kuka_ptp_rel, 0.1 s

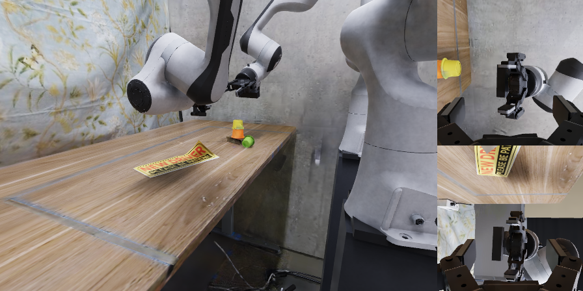R joints -28 3 22 -144 82 111 -11, 466 -89 221, 18 92 -35, -98 18 -3, 68. L joints 54 32 -51 -132 -73 109 14, 488 38 227, 2 -100 0, 1 0 100, 85. Camera 119 753 254, 41 -88 -25, -91 -42 0

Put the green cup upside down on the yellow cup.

R: PTP_REL {A1 0.62, A2 -1.44, A3 0.66, A4 -0.61, A5 -1.30, A6 2.54, A7 1.96}
R: GRIP(68.4)
L: PTP_REL {A1 0.98, A2 -0.35, A3 0.65, A4 0.40, A5 1.21, A6 -1.43, A7 -0.60}
L: GRIP(85.0)
